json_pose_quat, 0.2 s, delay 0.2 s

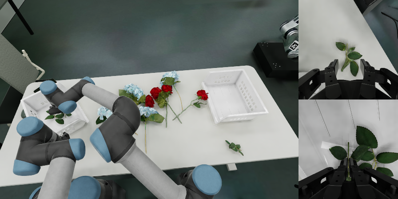R 505 503 50, 11 17 -98, -27 95 14, 4. L 205 402 149, 1 1 -100, -83 56 0, 45. Camera -99 -19 976, 57 -4 -82, -9 -100 -2
{"right": {"position": [0.505, 0.503, 0.050], "rotation": [0.067, -0.131, 0.986, 0.079], "gripper": 0.004}, "left": {"position": [0.205, 0.402, 0.149], "rotation": [0.005, -0.468, 0.884, 0.002], "gripper": 0.045}}

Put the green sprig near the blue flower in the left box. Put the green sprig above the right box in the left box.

{"right": {"position": [0.504, 0.504, 0.046], "rotation": [0.067, -0.129, 0.986, 0.078], "gripper": 0.000}, "left": {"position": [0.202, 0.401, 0.146], "rotation": [0.003, -0.462, 0.887, 0.003]}}
